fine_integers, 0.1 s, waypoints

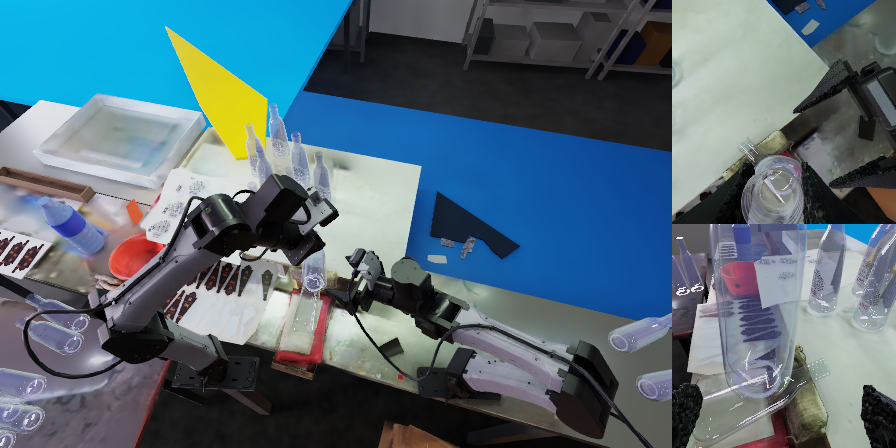R 180 -6 228, 41 87 -28, 90 -43 -1, 94. L 201 46 343, 38 -49 -79, -79 -61 0, 30. Camera -180 -20 960, 57 4 -82, 5 -100 -1
18024,-583,22809,-17795,-11151,-13310,9360,20050,4602,34298,24452,-12037,8430,2953

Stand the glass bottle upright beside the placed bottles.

18200,76,23533,-17611,-11196,-13430,9396,19740,2341,36724,23275,-12318,9336,0
